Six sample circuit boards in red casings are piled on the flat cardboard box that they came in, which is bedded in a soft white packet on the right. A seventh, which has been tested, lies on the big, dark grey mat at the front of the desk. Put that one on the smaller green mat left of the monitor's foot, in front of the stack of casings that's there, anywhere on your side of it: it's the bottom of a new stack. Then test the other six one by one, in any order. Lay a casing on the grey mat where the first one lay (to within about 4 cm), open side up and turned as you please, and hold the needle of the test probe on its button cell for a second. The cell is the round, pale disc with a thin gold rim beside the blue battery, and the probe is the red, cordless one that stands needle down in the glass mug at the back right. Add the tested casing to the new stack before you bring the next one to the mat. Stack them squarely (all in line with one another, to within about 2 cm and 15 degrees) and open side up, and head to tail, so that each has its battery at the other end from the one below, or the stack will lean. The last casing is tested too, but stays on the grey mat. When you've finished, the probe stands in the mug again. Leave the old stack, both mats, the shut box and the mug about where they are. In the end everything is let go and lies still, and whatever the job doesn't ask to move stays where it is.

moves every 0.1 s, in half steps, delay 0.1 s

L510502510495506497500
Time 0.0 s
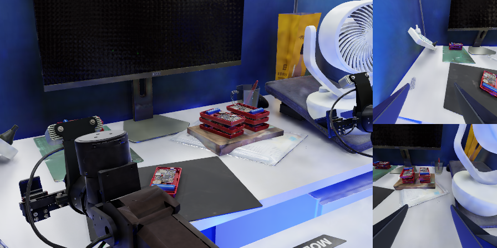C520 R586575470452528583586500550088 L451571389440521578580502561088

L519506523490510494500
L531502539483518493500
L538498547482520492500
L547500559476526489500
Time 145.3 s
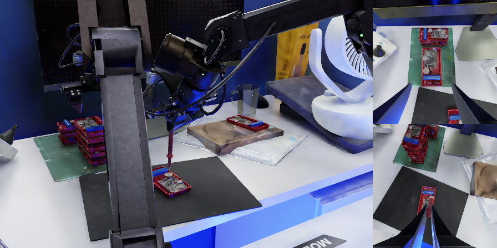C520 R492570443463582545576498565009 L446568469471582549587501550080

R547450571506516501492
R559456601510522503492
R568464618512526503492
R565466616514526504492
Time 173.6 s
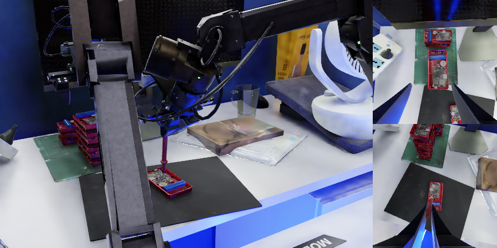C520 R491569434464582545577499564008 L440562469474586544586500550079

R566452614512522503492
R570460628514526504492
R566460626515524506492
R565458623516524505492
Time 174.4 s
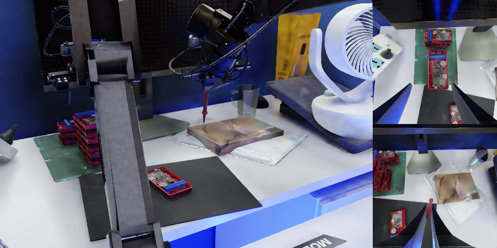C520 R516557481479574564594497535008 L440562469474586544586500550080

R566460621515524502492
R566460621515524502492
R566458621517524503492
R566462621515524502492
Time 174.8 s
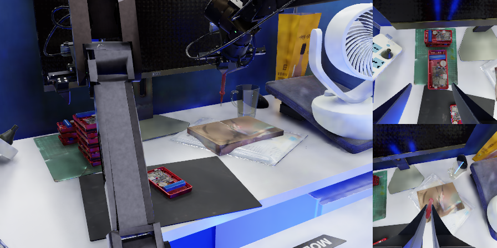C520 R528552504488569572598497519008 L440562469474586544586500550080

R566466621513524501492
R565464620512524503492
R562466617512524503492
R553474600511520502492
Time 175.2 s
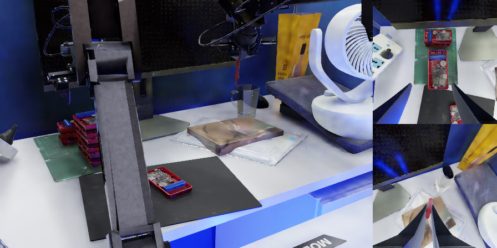C520 R540547528499563577600499502008 L440562469474586544586500550080

R546482584509516501492
R534490561507512500492
R524496546507508500492
R516498532507506500492
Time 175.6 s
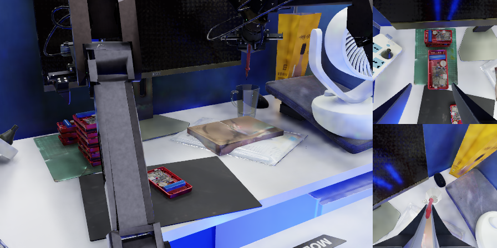C520 R548548541506561579600499493008 L440562469474586544586500550080

R511498525505506499492
R508492514
R506488506
R503486502
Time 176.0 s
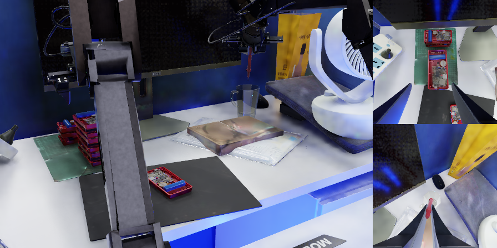C520 R549549544507560579600500491008 L440562469474586544586500550080

R503486499
R503488499
R504490500
R504488500
R503488499
R503490499
R504490500
R504490500
R504490500
R503490499
R503510502500500500492
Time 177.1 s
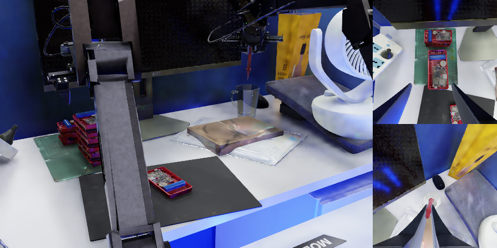C520 R549549545507560580600500491008 L440562469474586544586500550080

R504534505497500501492
R502564508493500500492
R501580514490500501492
R499582513489500503492
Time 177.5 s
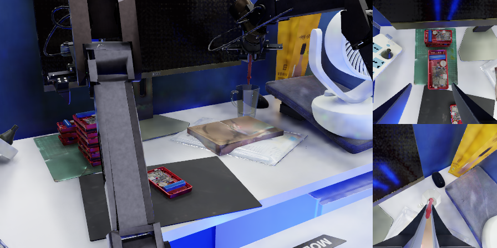C520 R549560546508563577600498491008 L440562469474586544586500550080

R497576512489500503492
R497550510
R497538505
R499526502
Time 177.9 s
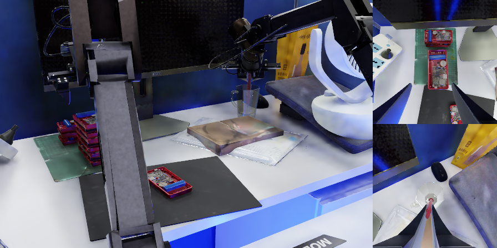C520 R550573547508568573600498491008 L440562469474586544586500550080

R497520501
R497510501
hold
R497496501499500502524
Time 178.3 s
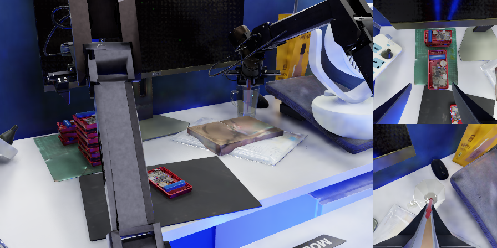C520 R550576547508567574600499491008 L440562469474586544586500550080

R497496501499500502524
R498496499500500500518
hold
hold
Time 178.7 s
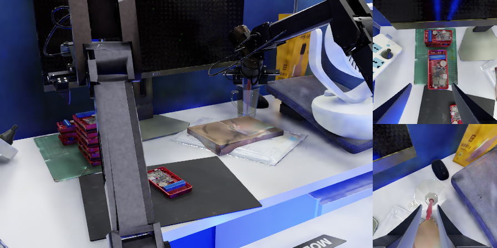C520 R549576547507567574600499491031 L440562469474586544586500550080

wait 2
R502480485
R500464472
R499442453
R493432443
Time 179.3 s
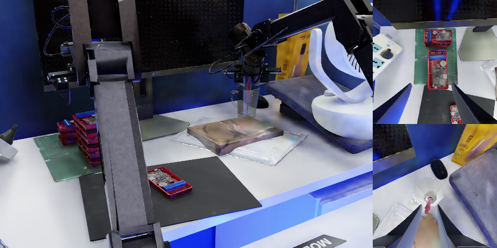C520 R550571543508568573600499491031 L440562469474586544586500550080

R496432424500500500514
R500434412500502500514
R501440415500502500516
R501448427500502500509
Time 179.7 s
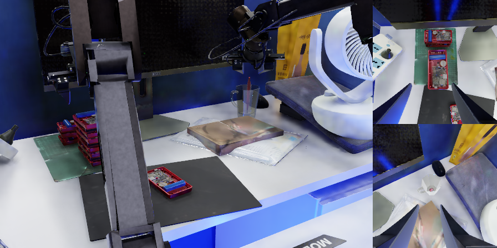C520 R548558529507567574600499492048 L440562469474586544586500550080

R502464444500502500509
R505472455498502499505
R504478465501502498505
R504480472
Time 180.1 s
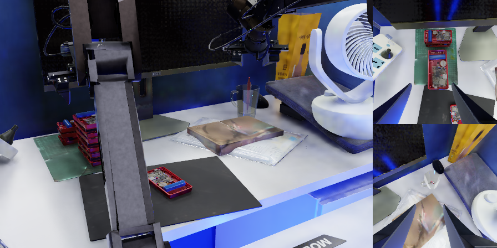C520 R547552520507567574600499491057 L440562469474586544586500550080

R504486486
R506494494
R505496499
R505496499
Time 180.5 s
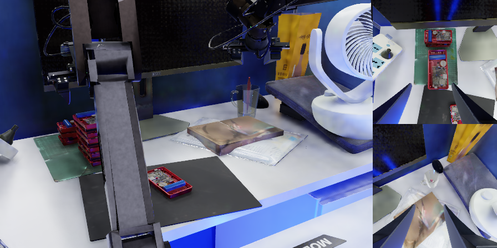C520 R547551518507567574600499491059 L440562469474586544586500550080

R505494499
R505494499
R504494498
R504494498
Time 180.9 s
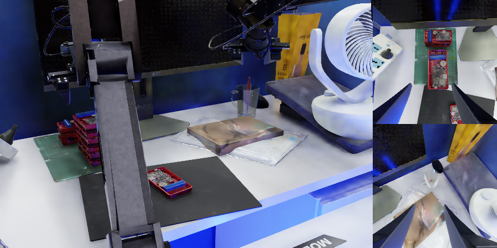C520 R547551518507567574600499491059 L440562469474586544586500550080

R505494499
R505494499
R505494499
R504494498
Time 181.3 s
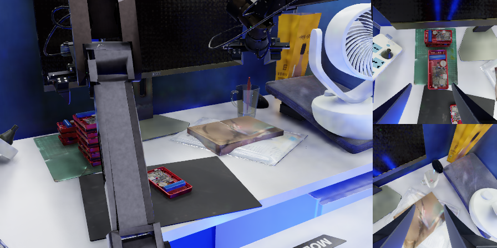C520 R547551518507567574600499491059 L440562469474586544586500550080

R504494498
R505494499
R505494499
R504496498
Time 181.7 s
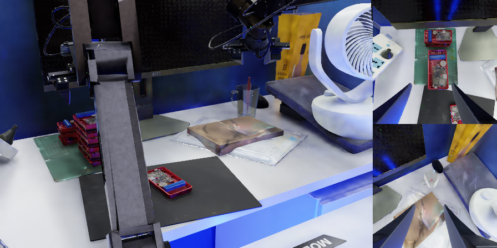C520 R547551518507567574600499491059 L440562469474586544586500550080

R504494498
R505494499
R505496499
R503494499
R503494499
R503494499
R503494499
done
